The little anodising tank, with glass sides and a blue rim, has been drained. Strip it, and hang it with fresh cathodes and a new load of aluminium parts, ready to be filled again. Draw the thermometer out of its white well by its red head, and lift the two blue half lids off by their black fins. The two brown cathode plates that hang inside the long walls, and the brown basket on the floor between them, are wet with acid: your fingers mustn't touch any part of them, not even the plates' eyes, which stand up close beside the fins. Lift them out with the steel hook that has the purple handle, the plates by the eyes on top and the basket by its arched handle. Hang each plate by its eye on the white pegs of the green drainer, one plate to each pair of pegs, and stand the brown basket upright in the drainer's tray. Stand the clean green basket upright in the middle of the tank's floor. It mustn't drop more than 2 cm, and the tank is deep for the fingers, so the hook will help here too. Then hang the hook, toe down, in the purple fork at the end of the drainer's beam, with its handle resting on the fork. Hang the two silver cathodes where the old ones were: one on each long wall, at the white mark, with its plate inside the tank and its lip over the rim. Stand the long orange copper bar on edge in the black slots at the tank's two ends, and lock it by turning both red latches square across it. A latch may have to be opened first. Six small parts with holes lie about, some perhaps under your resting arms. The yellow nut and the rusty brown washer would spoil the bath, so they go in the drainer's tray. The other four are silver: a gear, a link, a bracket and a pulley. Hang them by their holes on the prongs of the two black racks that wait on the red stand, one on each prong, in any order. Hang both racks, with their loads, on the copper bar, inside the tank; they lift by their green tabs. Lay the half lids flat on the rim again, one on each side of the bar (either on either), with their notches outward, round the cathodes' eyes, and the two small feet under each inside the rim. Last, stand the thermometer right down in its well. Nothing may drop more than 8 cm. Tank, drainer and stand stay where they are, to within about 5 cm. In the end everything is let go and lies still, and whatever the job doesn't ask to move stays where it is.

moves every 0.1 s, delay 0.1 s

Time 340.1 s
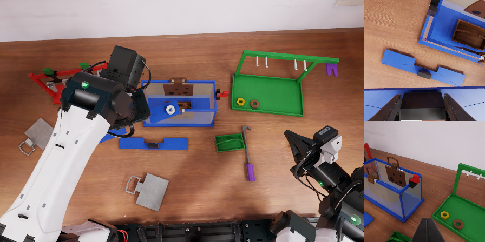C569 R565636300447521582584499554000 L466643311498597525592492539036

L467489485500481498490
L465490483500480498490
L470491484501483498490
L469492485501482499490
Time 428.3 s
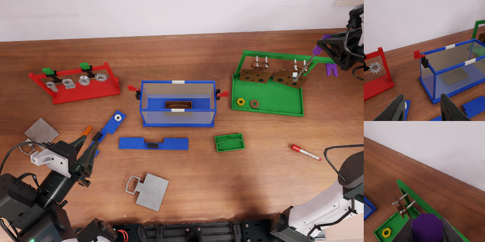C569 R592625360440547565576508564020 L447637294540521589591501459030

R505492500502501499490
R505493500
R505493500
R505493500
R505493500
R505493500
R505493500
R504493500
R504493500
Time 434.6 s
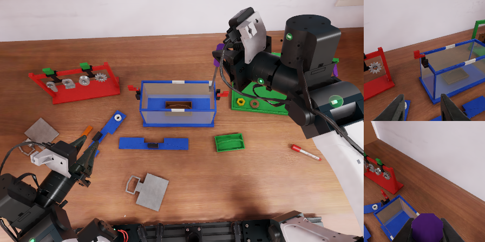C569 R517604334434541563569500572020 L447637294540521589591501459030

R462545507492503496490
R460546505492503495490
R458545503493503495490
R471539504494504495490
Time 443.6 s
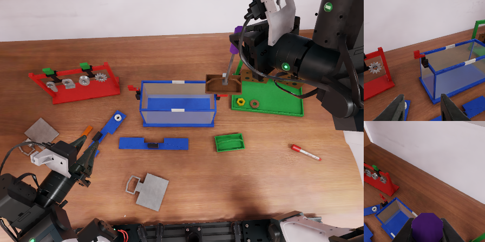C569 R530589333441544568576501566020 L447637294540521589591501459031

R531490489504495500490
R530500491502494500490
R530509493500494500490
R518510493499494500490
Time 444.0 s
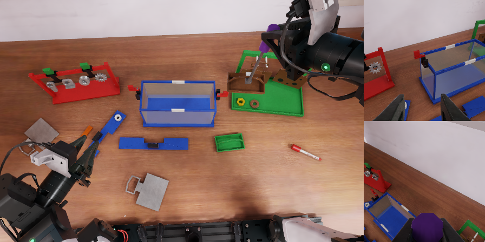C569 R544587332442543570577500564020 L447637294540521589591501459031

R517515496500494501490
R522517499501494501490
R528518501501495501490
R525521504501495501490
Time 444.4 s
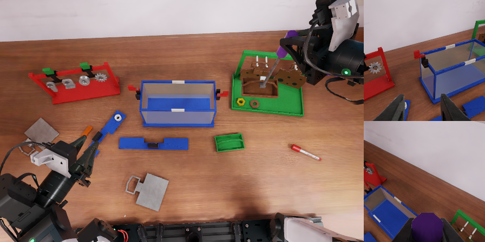C569 R554592333443544570578500563020 L447637294540521589591501459031

R521526507501494501490
R520532509499494502490
R515527508498494502490
R515530509498494502490
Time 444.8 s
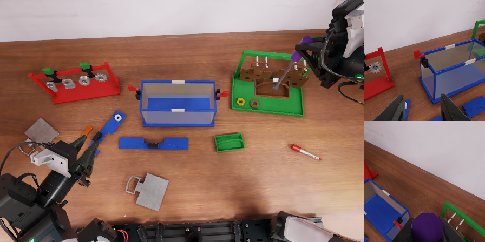C569 R563599335444543570578500563020 L447637294540521589591501459031

R518534511499495503490
R521539512499496503490
R522542512498496503490
R522542511498495503490
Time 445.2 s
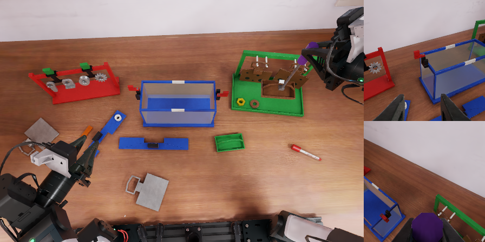C569 R571608339444543571578499562020 L447637294540521589591501459031

R521539510499495503490
R521539510500496503490
R520539509500496503490
R519539508499496504490
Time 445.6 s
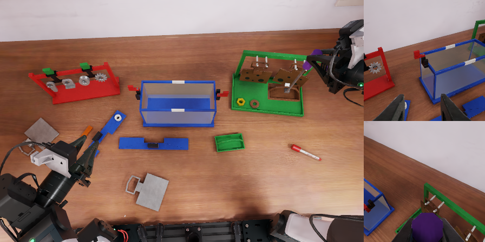C569 R580619343445544571579498562020 L447637294540521589591501459031

R519541509499496504490
R518540508499496504490
R513533505499496504490
R506531502499495504490
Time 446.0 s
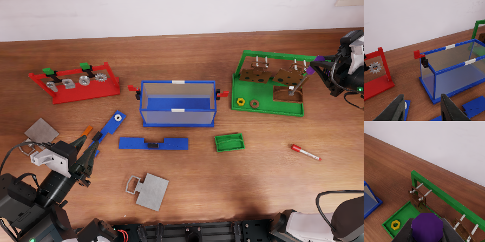C569 R588630346446545571579499561020 L447637294540521589591501459031

R500529500500495504490
R498529499500496505490
R497523498499496505490
R497521497498497506490
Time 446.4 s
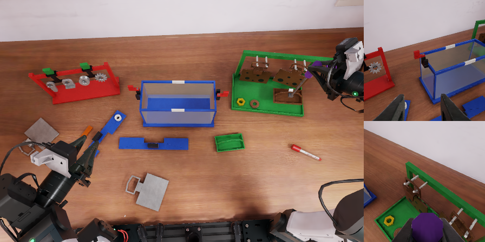C569 R589636347445544571579498562020 L447637294540521589591501459031

R496519498499496505490
R496520497498497506490
R496518497498497506490
R496510499499497505490
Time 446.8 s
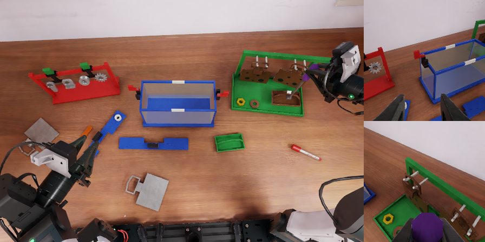C569 R589639347445544571578497562020 L447637294540521589591501459031

R496502500500497504490
R496501500500498504490
R496502500500498504490
R496502500500497504490
R496503499499497504490
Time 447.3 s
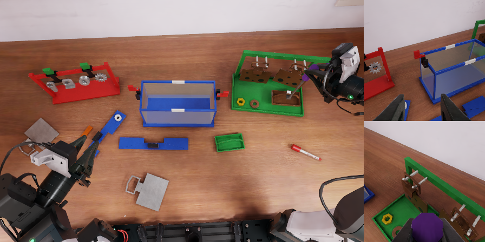C569 R589639347445543572578497562020 L447637294540521589591501459031

R496503499499497504490
R496503499499497504490
R496502499499497504490
R496502499499497504490
R496502500500497504490
R496502500500497504490
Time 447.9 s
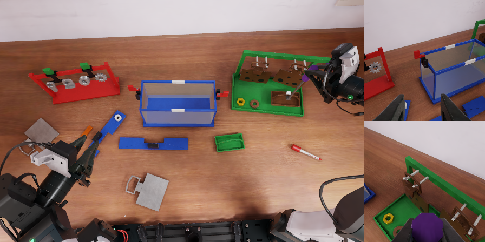C569 R589639347445544571578498562020 L447637294540521589591501459031

R496502500500497504490
R496502500500497504490
R496502500500497504490
R498511499500497504490
R499520497499497504490
R499527496498497504490
R499531496498497505490
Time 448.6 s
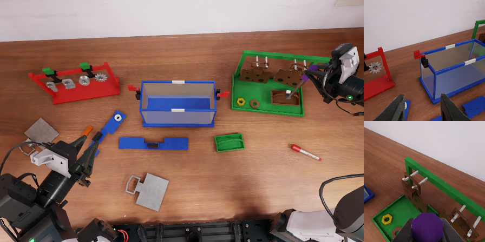C569 R589641347444543571578498562020 L447637294540521589591501459031

R498528497498497505490
R497524496498497505490
R496518496498497504490
R496517496499498504490
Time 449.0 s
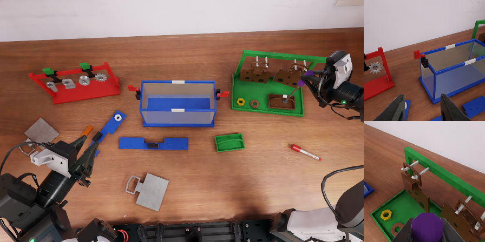C569 R589647347443543571577499563020 L447637294540521589591501459031

R497519496498498504490
R496521495497498504490
R498514498498499503490
R499508500
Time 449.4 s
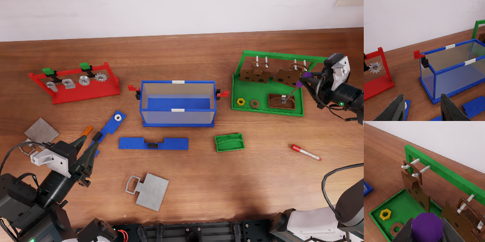C569 R589648347443542571577497563020 L447637294540521589591501459031

R499507499498500502490
R499507499498500502490
R499507499498500502490
R499507498498499502490
R499508498497500502490
R498508499498499502490
R499508498497500503490
R499508498497500503490
R499508498497500502490
R499508498497499502490
R499507498498499502490
R499507499498500502490
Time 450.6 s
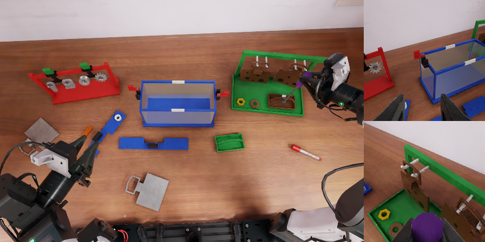C569 R589648347443542571577497563020 L447637294540521589591501459031

R499507499
R499507499498500502490
R499507498498499502490
R499507498498499502490
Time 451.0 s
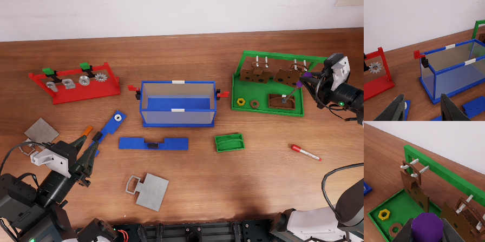C569 R589648347443542571577497563020 L447637294540521589591501459031

R497511496497500504490
R496513494496500505490
R495516492495499505490
R495515491495499506490
R496508495497499503490
R497503497498499502490
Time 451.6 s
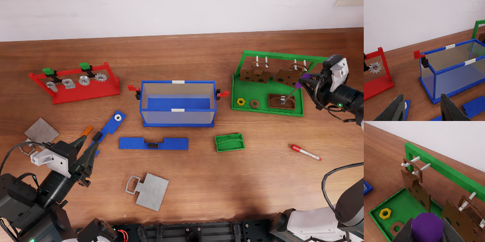C569 R589650347443542571577498563020 L447637294540521589591501459031

R497502498
R498502498
R498502498
R498502498
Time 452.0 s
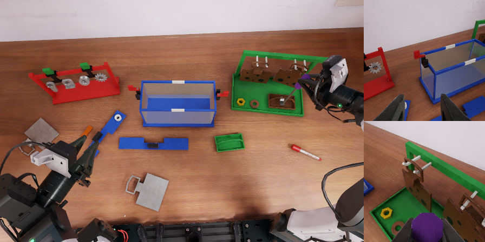C569 R588650346443542570577499563020 L447637294540521589591501459031

R498502498
R498502498
R498502498
R498501499
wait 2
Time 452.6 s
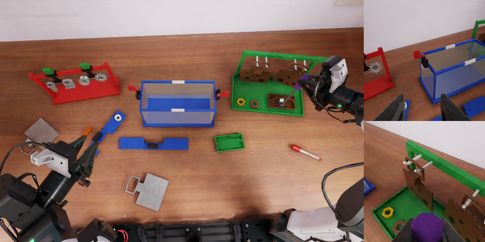C569 R588650346443542570577500563020 L447637294540521589591501459031

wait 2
R501500497499500502490
R503500494498501504490
R505500493498501504490
R506500493498501504490
R506499493499501504490
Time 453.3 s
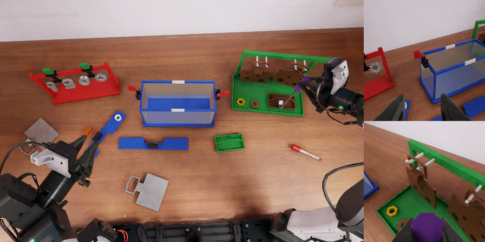C569 R589651344441543569578506563020 L447637294540521589591501459031

R506498494500501504490
R504495495501501502490
R502491495502500500490
R497489494503499497490
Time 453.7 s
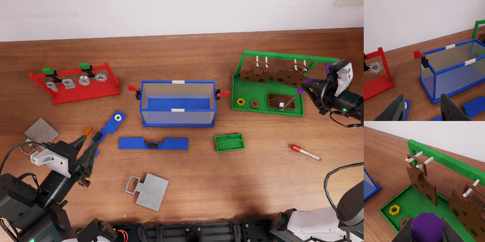C569 R590650343441541569578509562020 L447637294540521589591501459031

R493484493504498494490
R493473493507498491490
R493466494509498490490
R497462498507499492490
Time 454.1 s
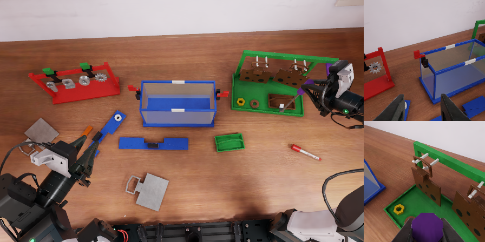C569 R588646340441541569577505563020 L447637294540521589591501459031

R499460501505500494490
R498457503504500495490
R495455502504500495490
R484469492503498496490
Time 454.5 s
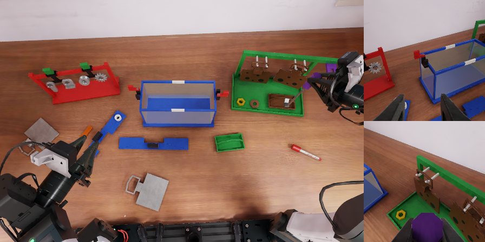C569 R588635340441541569577503564020 L447637294540521589591501459031

R474484482502495497490
R469496476501494498490
R466504472500494499490
R464506470500493499490
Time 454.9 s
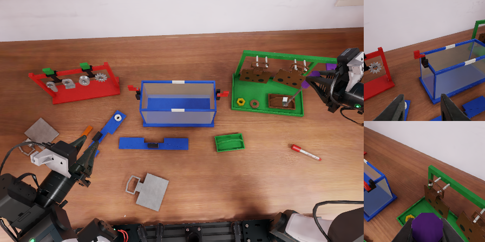C569 R580631334438541567574501568020 L447637294540521589591501459031

R462505469500493500490
R472502477501495499490
R472504477499495500490
R469506474498496500490
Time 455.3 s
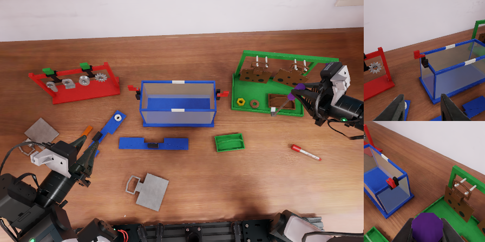C569 R571631326434541563570500572020 L447637294540521589591501459031

R464508470497495500490
R464506469498495500490
R466506470497496499490
R466509470497496499490
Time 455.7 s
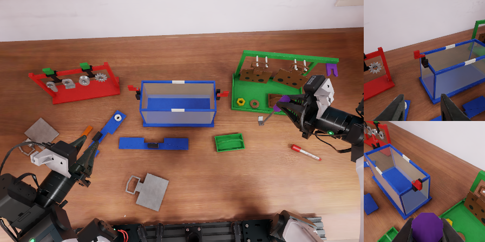C569 R559631317429540558563500578020 L447637294540521589591501459031

R478509480497499499490
R479510481496499499490
R476510480496498499490
R471510476497497499490
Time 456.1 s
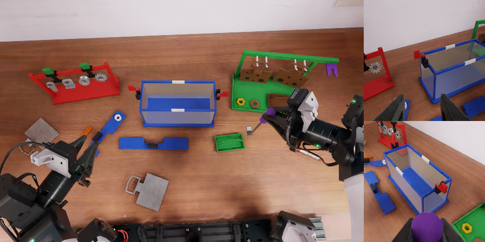C569 R549632309426541553558501581020 L447637294540521589591501459031

R481508483
R489517489497502499490
R492525494496502499490
R492528493495502499490
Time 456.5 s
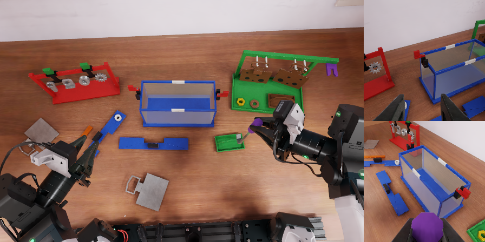C569 R543634303424540550555500584020 L447637294540521589591501459031

R495521495496502499490
R498519497497503499490
R500518500498503499490
R501519500498503498490
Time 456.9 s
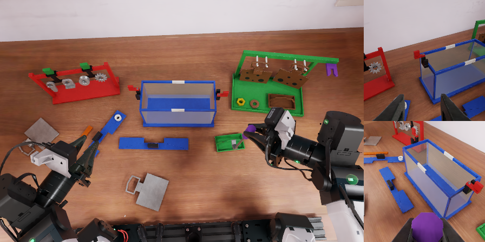C569 R541638302423541550555502584020 L447637294540521589591501459031

R501517500498502498490
R501515500
R502509501500502498490
R502504502501502498490
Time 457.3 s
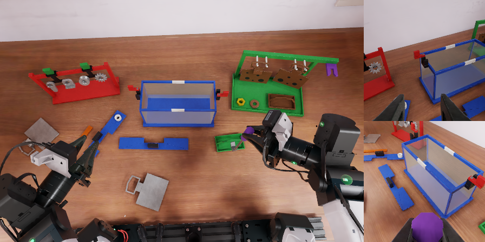C569 R541641302424542549555502583020 L447637294540521589591501459031

R502503502
R502503502
R502503502
R502503502
R501504501
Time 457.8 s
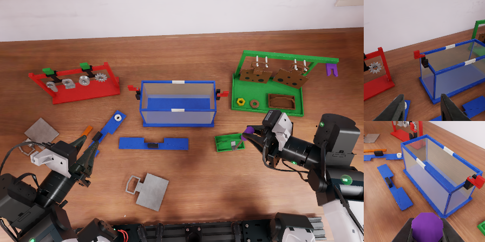C569 R541641302424542550556501583020 L447637294540521589591501459031

R501504500
R500504500
R500504499
R500503499
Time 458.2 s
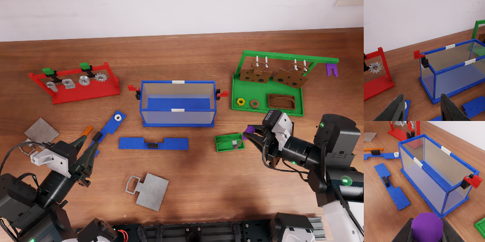C569 R542641302425542551557500582020 L447637294540521589591501459031

R499503499
R499503499
R499503499
R500503499
R499511498499501500490
R497519498499502500490
R497525498497503501490
R499524498496504501490
R500521499496504501490
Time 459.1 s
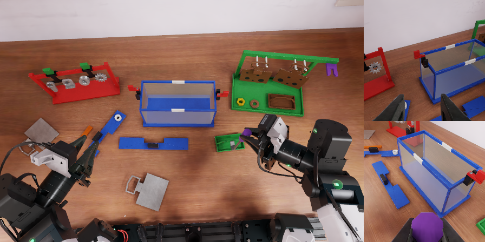C569 R541647302426542553558499582020 L447637294540521589591501459031

R500513499497503501490
R500511500498502500490
R500510501
R500511501
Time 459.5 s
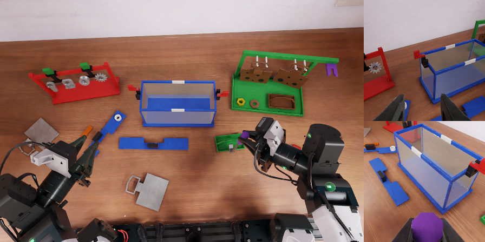C569 R541651302427542554560500580020 L447637294540521589591501459031

R500511501498501500490
R500505501
R500500502499501500490
R500499502
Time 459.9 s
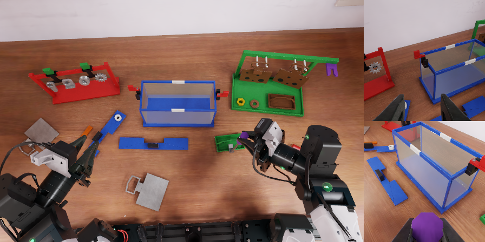C569 R541652302427542554560500580020 L447637294540521589591501459031

R500499502
hold
hold
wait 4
R501499501
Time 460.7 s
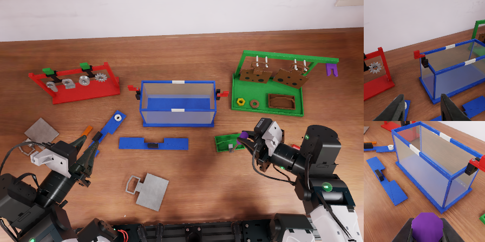C569 R541652302428542555560500580020 L447637294540521589591501459031

R501498501
R501498501
R501498501
R500498501
R501500500502499501490
R502502499504498501490
R502503500505497502490
R502506499505497503490
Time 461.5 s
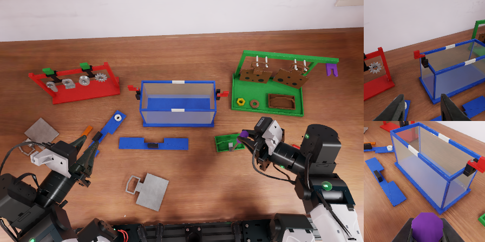C569 R541651304428540556561498580020 L447637294540521589591501459031

R501509498503497504490
R500509498501498504490
R499505498500498503490
R498503498500498502490
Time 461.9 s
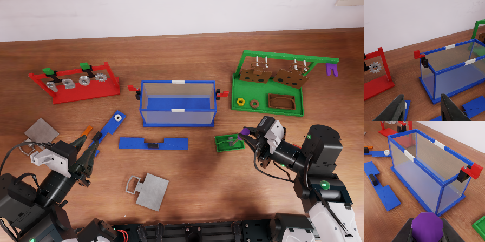C569 R542651305427536557560496580020 L447637294540521589591501459031

R499503497
R499503497
R499503497
R499503497
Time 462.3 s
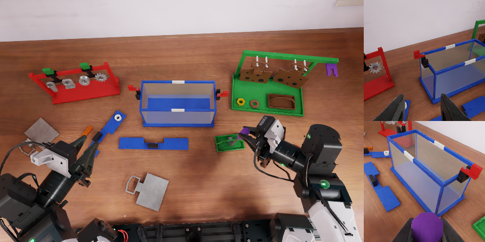C569 R542651305427536557560496580020 L447637294540521589591501459031

R499502496
R499502496
R499502496
R499502496
R499502496
R499502496
R499502497
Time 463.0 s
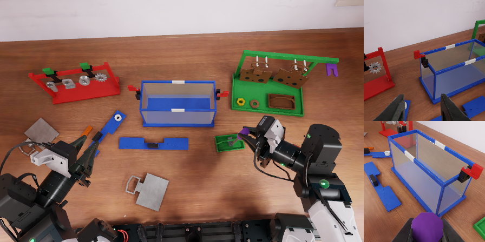C569 R541651305426536557560496580020 L447637294540521589591501459031

R499503497
R500503498
R500502498
R500502499
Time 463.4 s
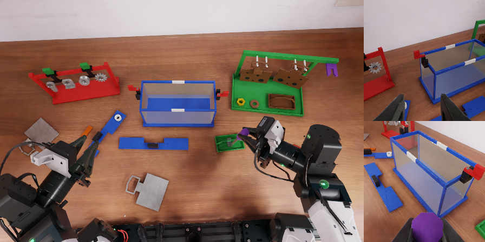C569 R541652305425535556559497581020 L447637294540521589591501459031

R500502499
R500502499
R500502499
R500502499
R500502499
R500502499
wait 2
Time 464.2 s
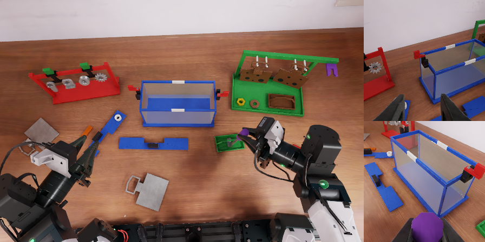C569 R541652305425535556559497581020 L447637294540521589591501459031

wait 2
R499494503500500499490
R498488507499500498490
R498486510498500498490
R499483513499501497490
R498484513499501496490
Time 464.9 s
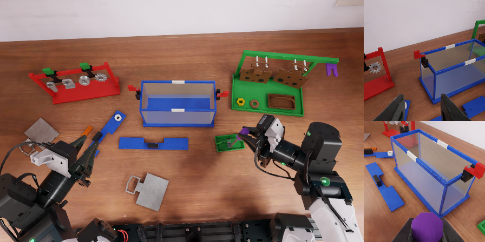C569 R541651306425537555559500581020 L447637294540521589591501459031

R498485512498502496490
R499482511499502496490
R500478509501502497490
R500476507502501498490
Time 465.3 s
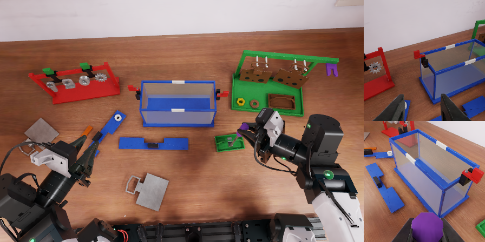C569 R540647307426541554559501581020 L447637294540521589591501459031

R500475505
R500470505
R500464505503501498490
R499457505504501498490
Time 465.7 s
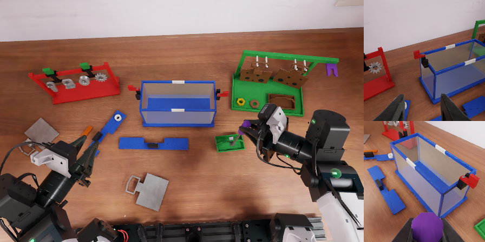C569 R541642307426542553560503580020 L447637294540521589591501459031

R499453504504501498490
R494447502504502499490
R488442501503502499490
R483437499502504500490
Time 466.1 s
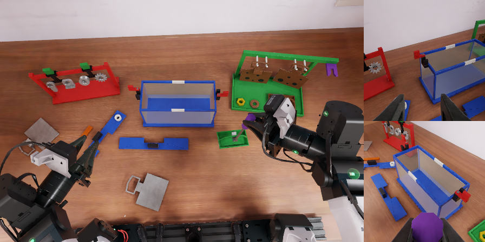C569 R539628306427542554559501581020 L447637294540521589591501459031

R481435499502506500490
R480437501501509500490
R480439504499510500490
R476446515499512500490
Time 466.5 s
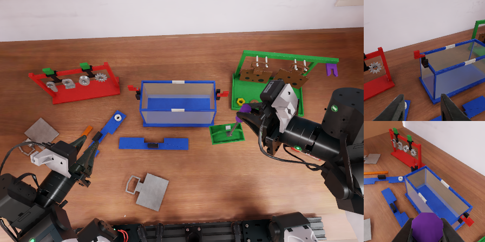C569 R530608304426541554559500581020 L447637294540521589591501459031

R472451525500513500490
R473466532500513500490
R477476536500512500490
R479481536501511501490
